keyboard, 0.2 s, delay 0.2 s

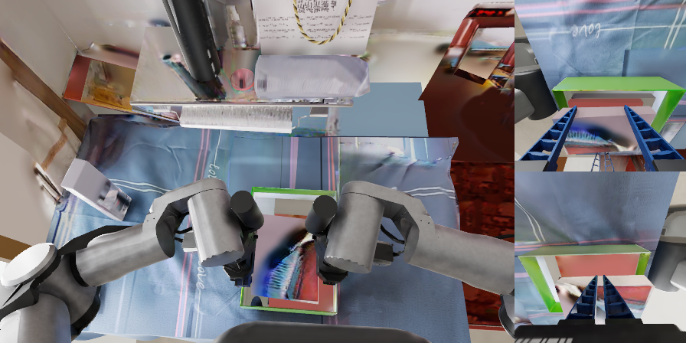R 66 820 146, -10 100 1, -8 0 -100, 10. L -79 818 155, 8 100 -2, 7 1 100, 86. Camera 935, -8 92 39, 100 8 0

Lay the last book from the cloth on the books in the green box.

R> d1 L> d1 x1
